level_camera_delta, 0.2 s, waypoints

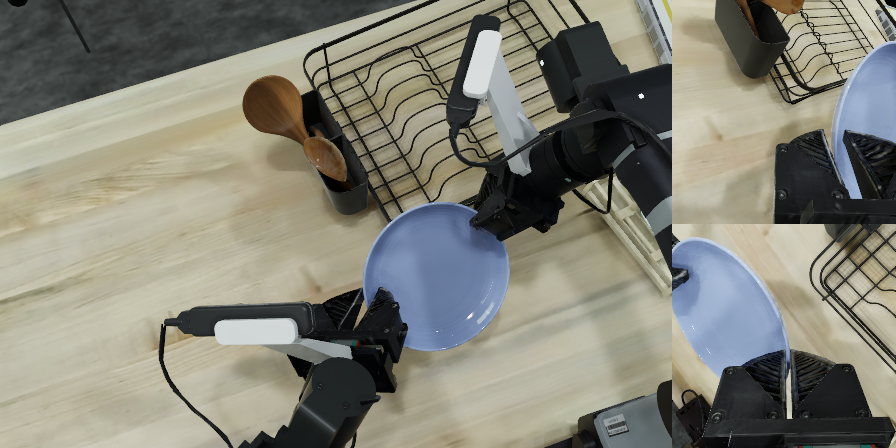R 156 806 325, -48 88 -3, 28 19 94, 3. L 34 831 237, 28 42 86, 90 -42 -9, 18. Camera 1026, 0 93 36, 100 0 0

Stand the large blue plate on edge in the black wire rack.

R499499500499501500497 L500501500500500501522
